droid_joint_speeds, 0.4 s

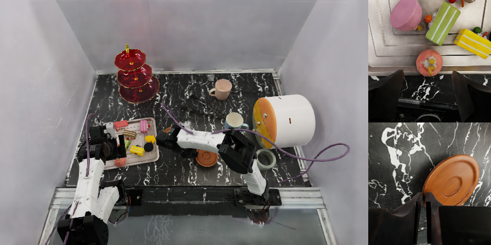R joints 65 118 90 -72 28 61, 191 -33 48, 36 -36 -86, 3 -92 39, 7. L joints 9 47 36 -50 0 -2, 177 331 88, 49 8 -87, 18 -98 1, 71. Camera -168 -4 953, 51 2 -86, 0 -100 -2

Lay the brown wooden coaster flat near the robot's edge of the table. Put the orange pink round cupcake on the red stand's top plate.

[0.00, 0.03, -0.07, 0.11, 0.00, 0.00, 1.00, 0.00, 0.00, 0.00, 0.00, 0.00, 0.00, 0.23]
